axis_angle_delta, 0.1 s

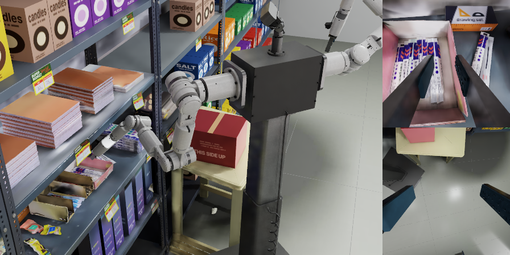R 260 -497 544, 28 2 -96, 61 -78 16, 94. L 474 645 97, 52 42 -74, 63 -78 0, 29. Base. Head 54 46. Camera -1431 1030 1348, 78 -37 -50, -42 -91 0

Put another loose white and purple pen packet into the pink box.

right position: 0.0 0.0 0.0
left position: 0.2 -0.1 0.5; rotation: 0.39 -0.20 -0.90 0.2; gripper: 3.0
base: 0.0 0.0 0.0
head: -0.1 0.0
